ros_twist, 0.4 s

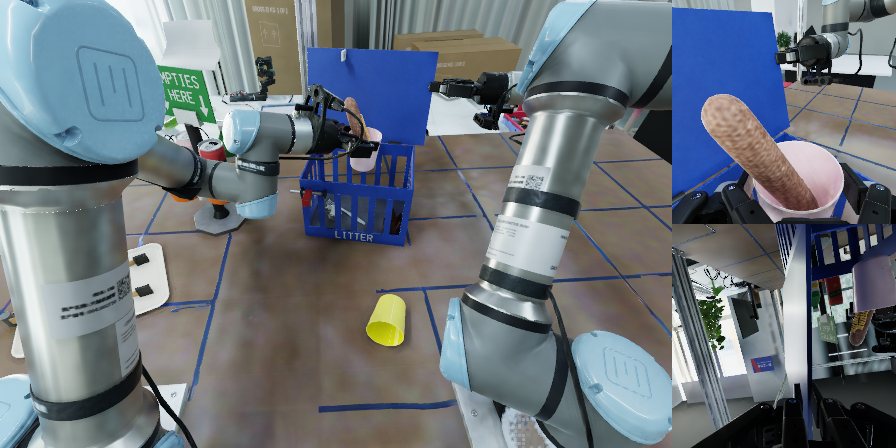R 675 -305 331, 15 99 2, -97 14 20, 13. L 544 -129 270, 48 -81 -35, -86 -50 -3, 75. Camera -144 -25 651, 73 -3 -68, -6 -100 -2

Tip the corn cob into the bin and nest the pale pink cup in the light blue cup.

right_twist: {linear: {x: 0.000, y: 0.000, z: 0.000}, angular: {x: 0.00, y: 0.00, z: 0.00}}
right_gripper: {position: 0.013}
left_twist: {linear: {x: -0.001, y: 0.001, z: -0.002}, angular: {x: -0.01, y: 0.01, z: 0.00}}
left_gripper: {position: 0.035}
